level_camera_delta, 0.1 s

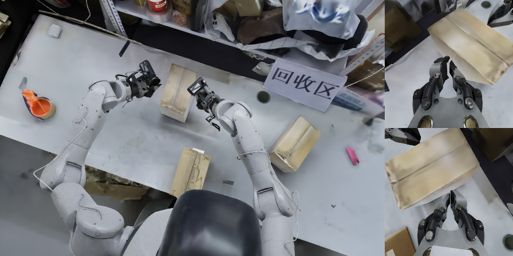R 23 1083 384, -53 64 56, 72 -1 69, 0. L -141 1076 430, 72 57 40, 48 1 -88, 0. Camera 1206, 0 98 22, 100 0 0

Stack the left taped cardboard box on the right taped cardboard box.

R490526501499500500500 L508525496499500500500
